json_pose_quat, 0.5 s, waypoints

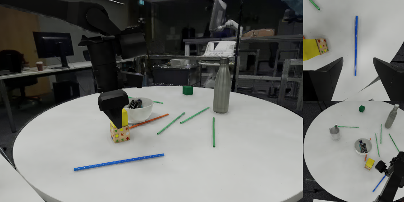R 350 -209 130, 11 -8 -99, -59 -81 0, 61. Camera 52 -571 313, 74 61 -28, 63 -78 -3
{"arm": {"position": [0.350, -0.209, 0.130], "rotation": [0.023, 0.948, -0.309, 0.067], "gripper": 0.061}}

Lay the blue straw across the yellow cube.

{"arm": {"position": [0.355, -0.211, 0.037], "rotation": [0.022, 0.949, -0.309, 0.066]}}
